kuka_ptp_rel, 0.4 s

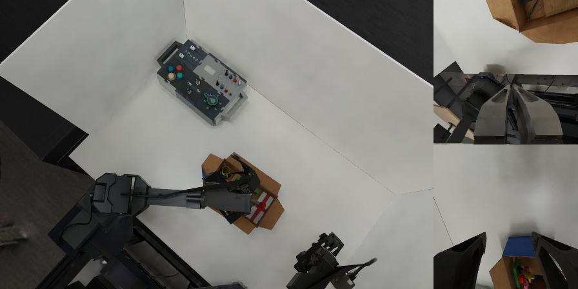R joints -8 -14 29 -2 59 92, 328 -342 252, 25 -5 -97, -96 13 -25, 60. L joints -55 20 -26 8 121 -35, 238 8 329, -15 41 -90, -33 -88 -35, 0. Camera 205 -39 1269, 17 13 -98, 64 -77 1

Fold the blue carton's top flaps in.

R: GRIP(59.6)
L: PTP_REL {A1 -8.35, A2 3.24, A3 4.45, A4 8.97, A5 -9.01, A6 14.32}
L: GRIP(0.0)
